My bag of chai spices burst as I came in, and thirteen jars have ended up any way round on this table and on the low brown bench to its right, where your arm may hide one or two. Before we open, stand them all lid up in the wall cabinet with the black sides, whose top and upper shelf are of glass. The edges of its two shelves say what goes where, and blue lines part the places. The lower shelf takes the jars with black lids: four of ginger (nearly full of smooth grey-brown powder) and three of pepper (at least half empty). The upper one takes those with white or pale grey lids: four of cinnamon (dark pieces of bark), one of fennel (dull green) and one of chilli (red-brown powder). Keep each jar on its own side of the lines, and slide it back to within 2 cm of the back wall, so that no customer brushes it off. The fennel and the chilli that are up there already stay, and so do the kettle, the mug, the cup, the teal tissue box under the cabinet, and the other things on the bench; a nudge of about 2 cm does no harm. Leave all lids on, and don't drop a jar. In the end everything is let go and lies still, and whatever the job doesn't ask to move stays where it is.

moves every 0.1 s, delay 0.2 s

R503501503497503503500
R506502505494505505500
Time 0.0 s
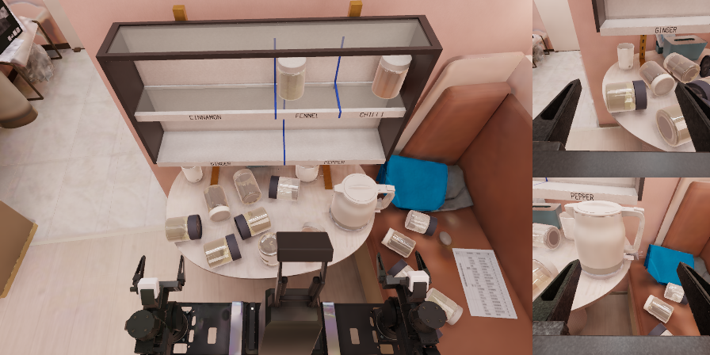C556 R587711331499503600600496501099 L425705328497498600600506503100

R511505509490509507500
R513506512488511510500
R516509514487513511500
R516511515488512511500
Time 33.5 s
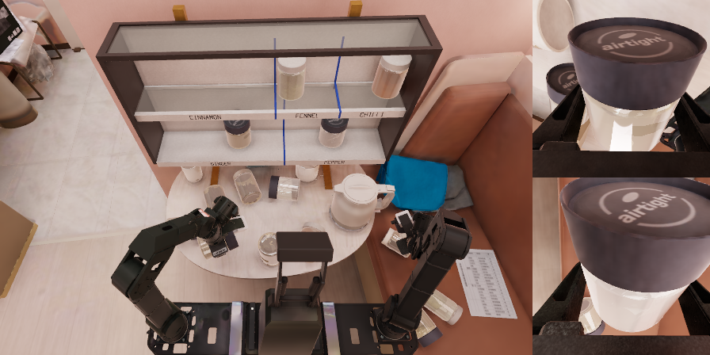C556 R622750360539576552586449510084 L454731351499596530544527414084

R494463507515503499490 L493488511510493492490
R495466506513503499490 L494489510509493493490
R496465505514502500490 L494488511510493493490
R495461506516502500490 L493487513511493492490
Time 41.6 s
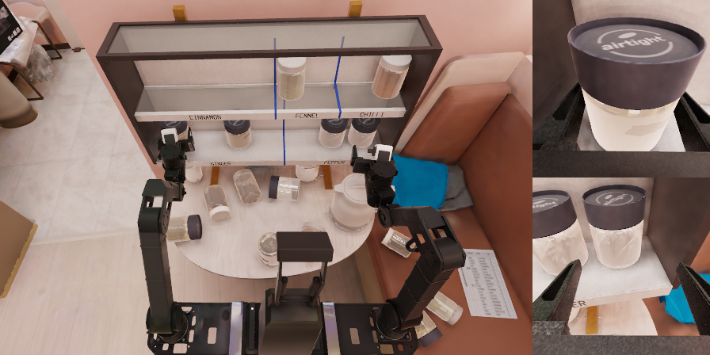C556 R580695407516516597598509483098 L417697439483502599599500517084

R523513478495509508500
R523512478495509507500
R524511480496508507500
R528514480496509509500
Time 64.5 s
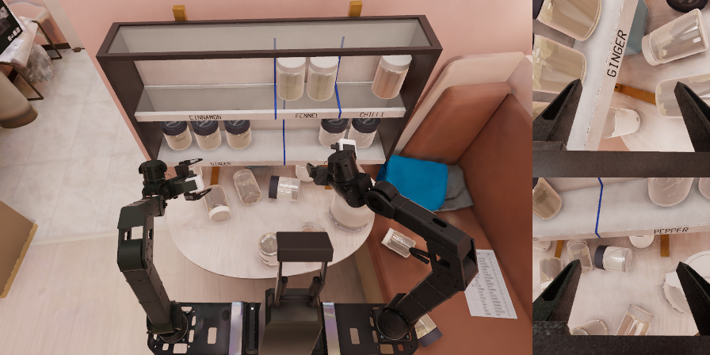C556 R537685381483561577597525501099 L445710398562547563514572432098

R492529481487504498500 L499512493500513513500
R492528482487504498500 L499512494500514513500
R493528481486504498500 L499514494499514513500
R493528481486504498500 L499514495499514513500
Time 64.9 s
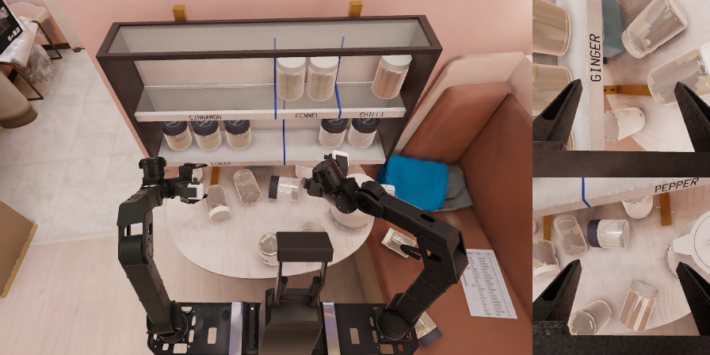C556 R535694375488573568597524491099 L445714395563557552488574433098

R493528482487503497500 L499513495500514513500
R494528482487503497500 L499513496499514513500
R494529481486504497500 L500513496499514513500
R494529481486505497500 L501513496499515513500
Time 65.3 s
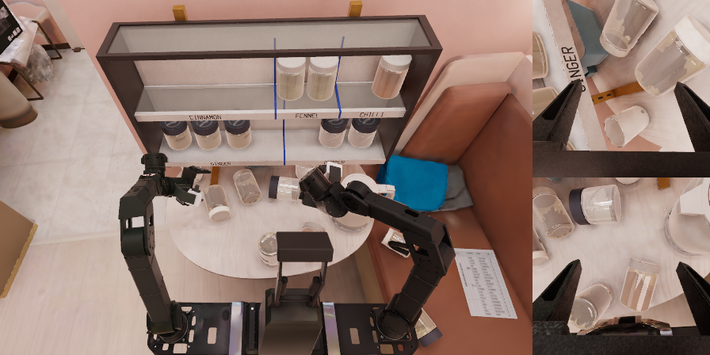C556 R533704368493584554596521480099 L444719393560569540461569439098

R494529482486504497500 L500513495498515513500
R495528482487504497500 L500513495498515513500
R496528482487505497500 L500513495498515513500
R496527482487504497500 L500511496498514511500
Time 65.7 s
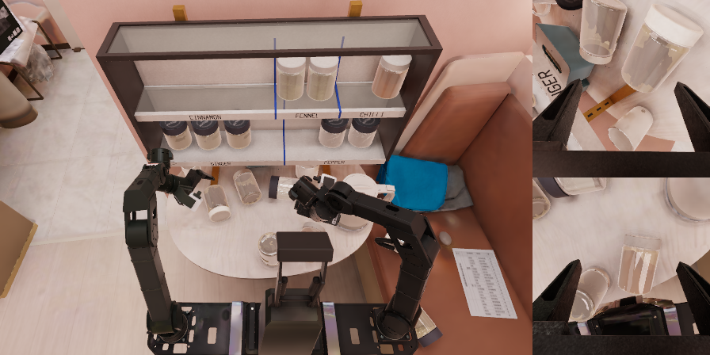C556 R531715361498592539594515469099 L443724392553580528437559450098

R497523485489504497500 L500509497498512509500
R498519487491503497500 L500508497499510508500
R499512492494501498500 L501505497499506504500
R499510493495501498500 L501503497499505503500
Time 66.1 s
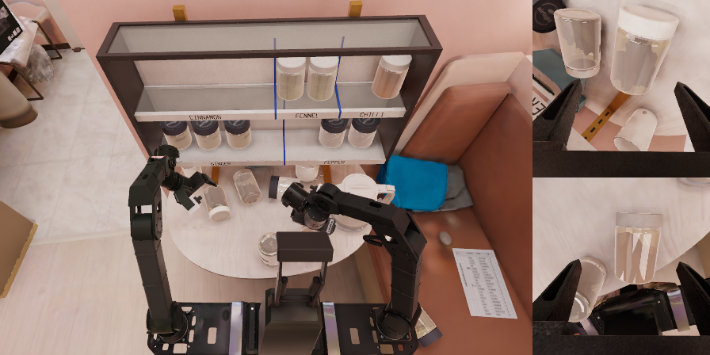C556 R529723356502597525592508461099 L442728391545587519421548462098

R500510492495501498500 L500504498499505504500
R500510492495501497500 L501504498499504503500
R499509493496501498500 L501504498499504503500
R499509493496501498500 L500504497499504503500
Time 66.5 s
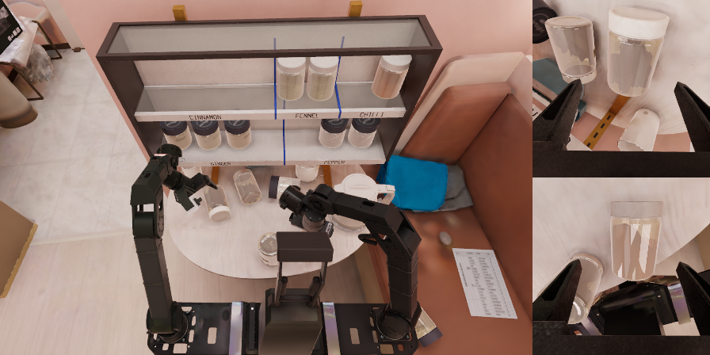C556 R529726354504598520591505459099 L442729390542589516417545466098

R499509494496501498500 L501504498499504503500
R499509494495500498500 L501504497498504503500
R500507495496500499500 L501503498499503502500
R501504497 L501502498
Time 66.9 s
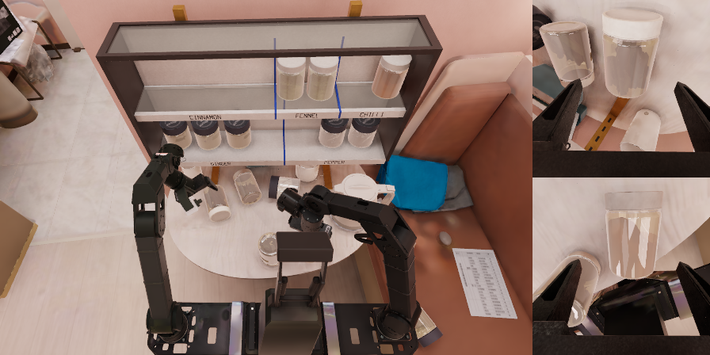C556 R528729352505599514590502457099 L442730390539591514414541470098

R501502498 L501501498
R502501498 L501501499
R501501499 L501501499
R501501499
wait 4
R503514501500499499500 L505514501
R505528502500497499500 L511528502
R507532503500497499500 L512533501
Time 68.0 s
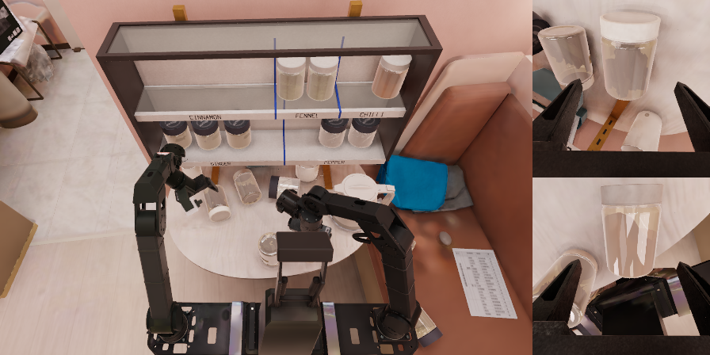C556 R528731351505599513591501458099 L442731390538591514413541472098

R507533503 L513533501
R506535504 L513533503
R505537504 L515535503
R504527503 L510526502
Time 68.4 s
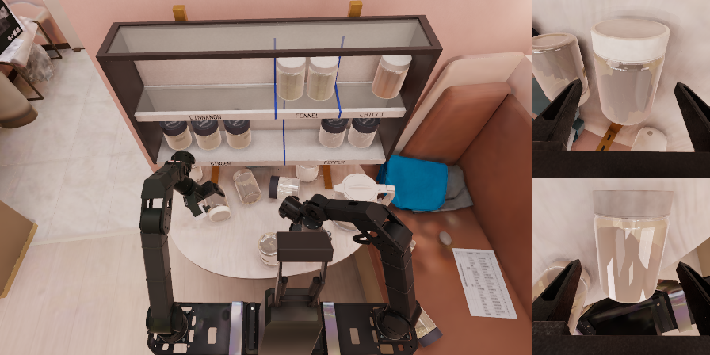C556 R530745353505599514592501460099 L448746392538591513413541472098

R503513501499500499460 L505512500499499500460
R501503501500500500460 L501503501500499500460
R500500501501500501460 L500499501501500499460
R501500501500500500460 L500499501501500499460
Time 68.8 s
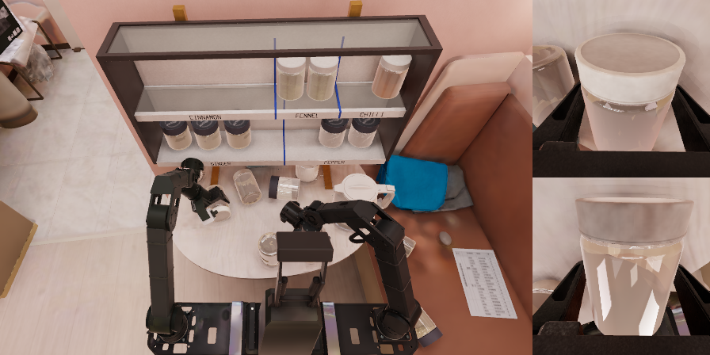C556 R530750353506599513592500460078 L450751391538592512413540471079

R501492500500500500460 L499491501500499500460
R500484501500500500460 L499483501500499500460
R499472502 L500471502
R497463503 L500462504
